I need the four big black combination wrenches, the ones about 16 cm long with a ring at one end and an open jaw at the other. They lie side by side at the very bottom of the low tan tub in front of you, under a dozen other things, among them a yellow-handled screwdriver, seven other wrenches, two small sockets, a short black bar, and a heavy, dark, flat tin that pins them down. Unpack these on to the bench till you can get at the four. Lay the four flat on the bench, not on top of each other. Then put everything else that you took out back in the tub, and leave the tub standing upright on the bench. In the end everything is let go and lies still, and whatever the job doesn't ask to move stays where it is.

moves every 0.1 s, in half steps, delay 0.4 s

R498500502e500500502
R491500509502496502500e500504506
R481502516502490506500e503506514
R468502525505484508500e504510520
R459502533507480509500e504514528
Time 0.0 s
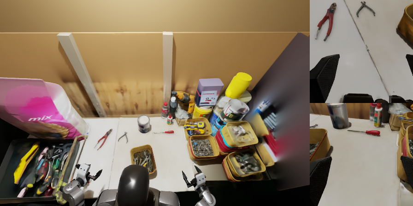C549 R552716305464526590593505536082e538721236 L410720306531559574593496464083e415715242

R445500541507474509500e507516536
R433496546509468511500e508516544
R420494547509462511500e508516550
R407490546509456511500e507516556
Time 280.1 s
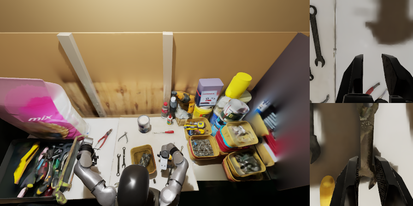C549 R520765324499598482402502518013e537692305 L401734316501598482401499487022e415671295

R498478498
R500450500
R490412497500496502490
R478392498502492502490
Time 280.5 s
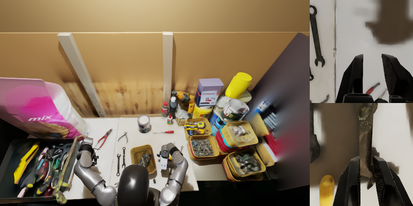C549 R520765324499598481402502517013e537692305 L401734316501598482401499487022e415671295

R451396494502490502490
R431408490502490502490
R449444490500494502490
R473474492
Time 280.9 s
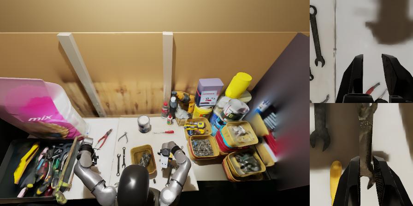C549 R520752326500599484402503517013e539684304 L401734316501598482401499487022e415671295

R490492499
R492492501
R492492501
R494494502
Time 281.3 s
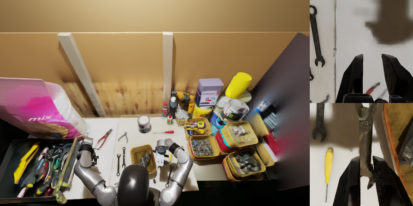C549 R512742325501599485401503512013e539677304 L401734316501598482401499487022e415671295

R496496502
hold
hold
hold
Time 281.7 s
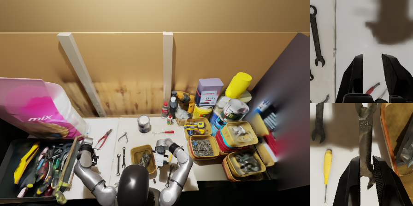C549 R512741324500599485401502512013e539677304 L401734316501598482401499487022e415671295

hold
R474500500502498500490
R448500500504496500490
R426500498506494502490
R421502496504494502490
R420502498504494500490
R420506500506496500490
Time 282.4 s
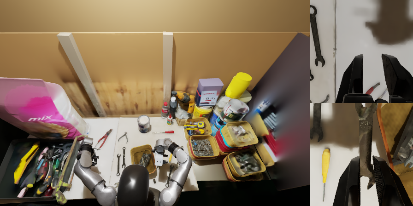C549 R509741325500599486401502512013e537677305 L401734316501598482401499487022e415671295

R420506504508498499490
R424508504508498499490
R424514506506496500490
R426522508506496500490
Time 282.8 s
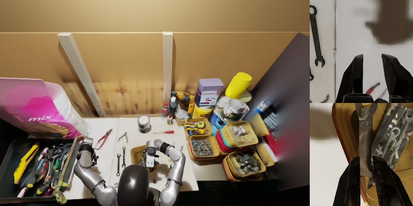C549 R492742324501599489400502505013e527677309 L401734316501598482401499487022e415671295

R452516508
R481530508
R495546506504502500490
R496556506
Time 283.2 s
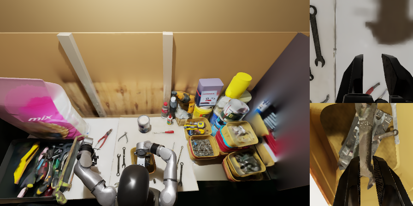C549 R480744324502600492400502501013e517680310 L401734316501598482401499487022e415671295

R505554508
R507536507
R508522505
R506510504502498498514
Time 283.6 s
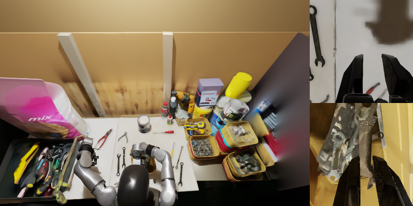C549 R473750323501600493400501500013e511685310 L401734316501598482401499487022e415671295

R506508502502498498511
R506508500502498498508
R506508500
R506506500
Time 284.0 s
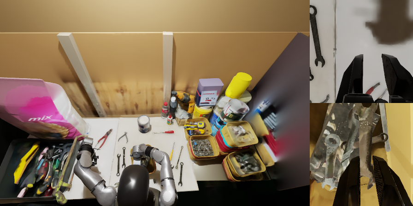C549 R474754324501600494400501501015e509688310 L401734316501598482401499487022e415671295

R504504500
R502476498498502500500
R502446498
R495426492490518505500
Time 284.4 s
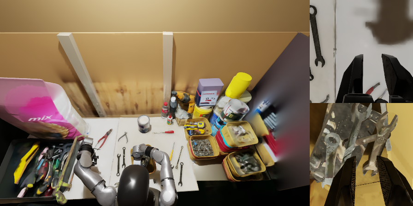C549 R474755325501600495400501501023e510687310 L401734316501598482401499487022e415671295

R487424487483530509500
R487452487485524509500
R489474493493512507500
R492490497
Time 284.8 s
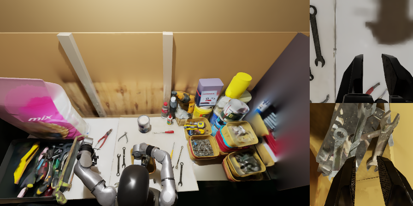C549 R475748325502600494400502503023e511684310 L401734316501598482401499487022e415671295

R494492498
R494492500
R494492500
R496494500
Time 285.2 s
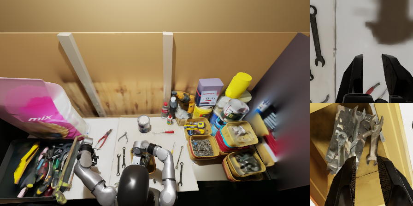C549 R475743324498599488401500514023e514681310 L401734316501598482401499487022e415671295

hold
hold
hold
hold
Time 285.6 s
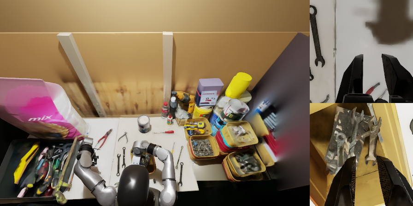C549 R474742323497599488401499514023e514681310 L401734316501598482401499487022e415671295

R487500485494512502500
R475500470488524505500
R465500459483532507500
R460500453481534508500
R458502451481536510500
R460502449481538510500
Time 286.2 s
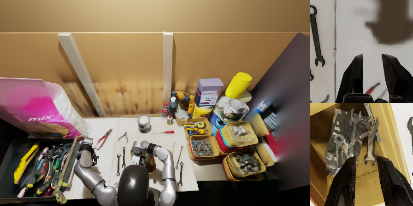C549 R473742323496599487402498519023e514681310 L401734316501598482401499487022e415671295

R460506449481538508500
R460508449481536508500
R460512451481536508500
R460516455481536510500
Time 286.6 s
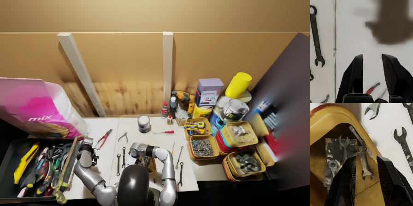C549 R466742315487597479408497539023e513681310 L401734316501598482401499487022e415671295

R473512470488524505500
R476514476490522505500
R476516476491520507500
R476520474489522507500
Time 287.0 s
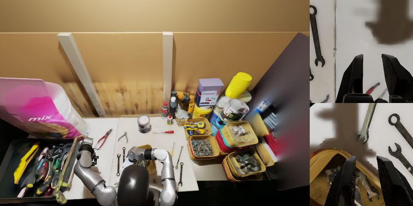C549 R459743307477593472419498559023e512683310 L401734316501598482401499487022e415671295

R485512483492514505500
R487512487494510502500
R487512487494510504500
R487514487492510505500
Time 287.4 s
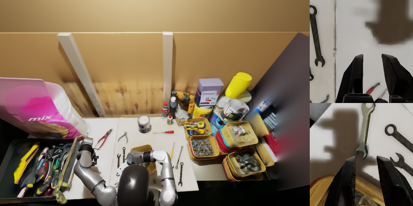C549 R455746302470591470429500570023e510686310 L401734316501598482401499487022e415671295

R489512491494510504500
R489512491494508502500
R489512493496508502500
R489512493496508504500
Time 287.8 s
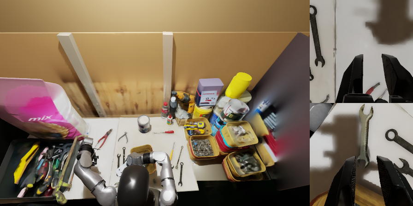C549 R453748300467589469434502575023e510689310 L401734316501598482401499487022e415671295

R491510493496506504500
R493506493
R496502494
R496500494
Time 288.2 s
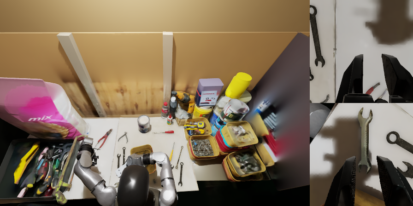C549 R452750299464588468438503579023e510692309 L401734316501598482401499487022e415671295

R496500494
R496502496
R496502496
R498500496
